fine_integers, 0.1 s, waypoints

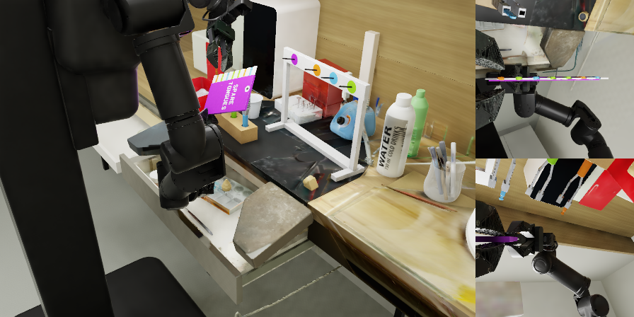R 262 -9 150, 54 62 57, -79 13 60, 7. L 348 50 250, -51 -68 -52, -79 13 60, 26. Camera -380 -1075 737, 49 70 -52, 81 -58 -1
26241,-925,15026,-122,10724,15360,706,34774,4975,25043,16037,-13887,889,2598

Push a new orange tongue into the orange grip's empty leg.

26151,-989,14960,-39,10792,15383,0,34257,4536,24127,16169,-13851,993,1258
